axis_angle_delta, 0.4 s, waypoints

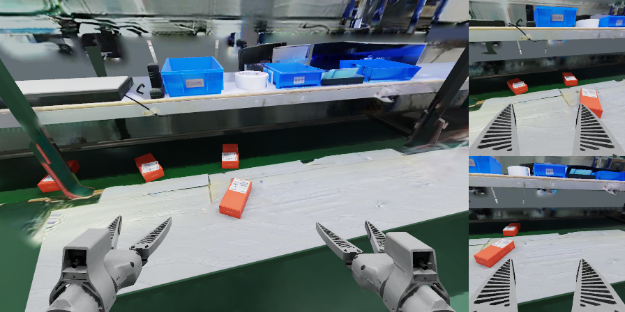R 348 -263 218, 93 0 -36, 1 -100 3, 119. L 352 255 235, 94 -1 -33, -2 -100 -2, 118. Base. Camera 53 27 657, 81 -1 -58, -1 -100 0

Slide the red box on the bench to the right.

right position: 0.0 0.0 0.0
left position: 0.0 0.0 0.0
base: 1.7 -1.0 -0.1
